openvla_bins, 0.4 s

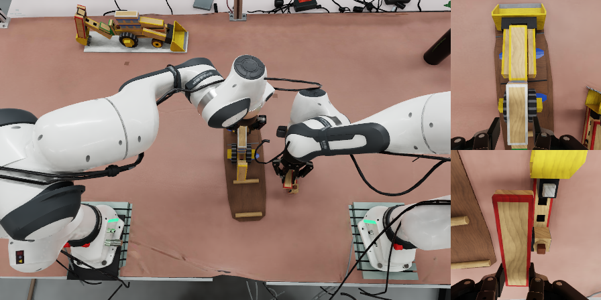R 223 107 957, -3 74 67, 99 9 -6, 31. L 59 -67 913, 2 32 95, 100 1 -3, 44. Camera 1057, -3 -31 -95

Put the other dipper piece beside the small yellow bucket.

144 136 134 132 129 128 0 128 128 128 128 128 128 128
